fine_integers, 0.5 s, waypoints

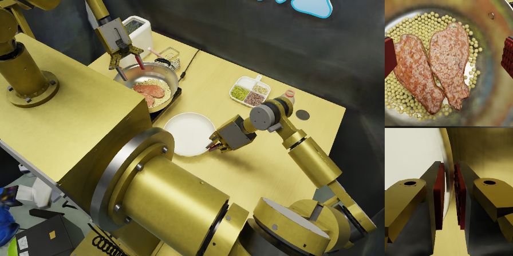R 359 -131 58, -11 50 -86, -11 -87 -48, 8. L 400 248 200, -10 -52 -85, -98 18 0, 79. Camera -91 -343 863, 49 32 -81, 55 -84 0
35944,-13139,5767,-26196,1130,1795,764,40044,24773,19986,17117,-20441,4904,7935

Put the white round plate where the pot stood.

35994,-13155,4482,-26198,1092,1754,0,40036,24772,19978,17138,-20425,4911,8094
